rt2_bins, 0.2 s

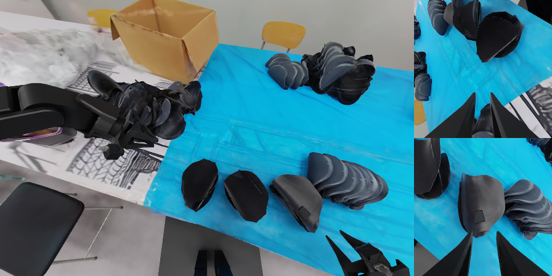R 170 -300 147, 73 1 -68, 35 -87 36, 32. L 412 186 204, -6 -69 -72, -44 66 -61, 20. Base. Camera 216 25 569, 50 0 -87, 0 -100 0

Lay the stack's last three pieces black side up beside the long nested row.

0 121 120 141 149 128 134 171 128 128 128 128 128 128 201 128 128 128
